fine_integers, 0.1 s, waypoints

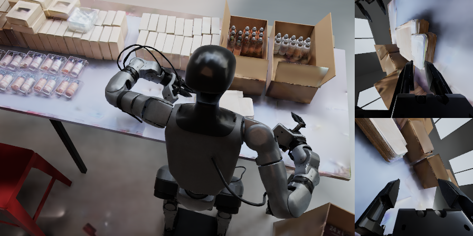R 174 -239 108, 87 35 -34, 47 -43 77, 80. L 242 93 75, 8 -83 -56, -14 54 -83, 22. Camera -481 -44 1034, 53 14 -84, 26 -97 0
17364,-23900,10753,18269,14490,15765,7959,24156,9280,7534,-2547,27530,-14762,2183

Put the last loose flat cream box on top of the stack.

17413,-23908,10727,18268,14538,15771,7977,24132,9554,7486,-2476,27488,-14867,2306
